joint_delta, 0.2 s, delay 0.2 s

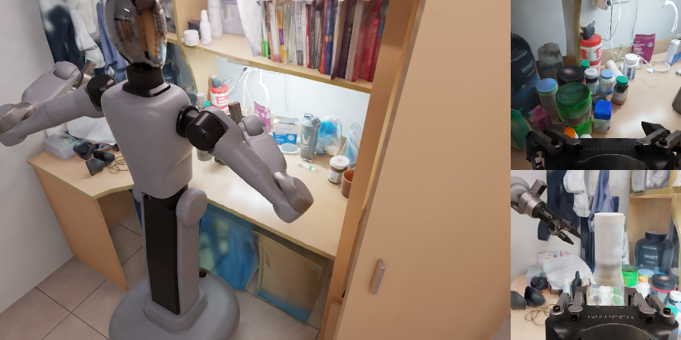R joints -54 39 -5 131 44 -22 -29, 308 68 318, 19 97 -18, 98 -19 0, 44. L joints 142 -53 -112 -121 -52 35 51, 300 463 299, 75 -30 -59, -36 -93 1, 102. Camera -751 -832 1103, 67 40 -62, 51 -86 0

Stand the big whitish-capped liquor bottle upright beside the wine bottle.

R396358611507571602481456
